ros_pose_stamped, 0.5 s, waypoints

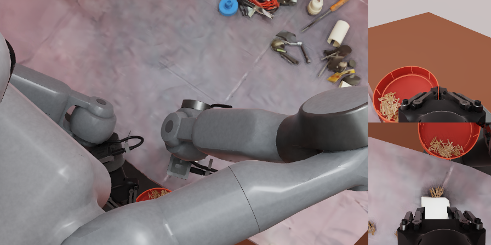R 240 -149 16, 4 2 -100, -45 89 0, 46. L 24 -168 -15, -40 -71 -58, -86 51 -4, 4. Camera 104 -256 1250, 14 12 -98, 66 -75 0
right_pose: {position: {x: 0.2400, y: -0.1494, z: 0.0157}, orientation: {x: -0.232, y: 0.972, z: 0.007, w: 0.023}}
right_gripper: {position: 0.0460}
left_pose: {position: {x: 0.0245, y: -0.1684, z: -0.0151}, orientation: {x: 0.432, y: -0.777, z: 0.241, w: 0.390}}
left_gripper: {position: 0.0038}

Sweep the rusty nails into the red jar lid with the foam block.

right_pose: {position: {x: 0.1519, y: -0.1928, z: 0.0257}, orientation: {x: -0.239, y: 0.971, z: 0.005, w: 0.012}}
right_gripper: {position: 0.0019}
left_pose: {position: {x: 0.0246, y: -0.1683, z: -0.0153}, orientation: {x: 0.431, y: -0.777, z: 0.241, w: 0.390}}
left_gripper: {position: 0.0000}
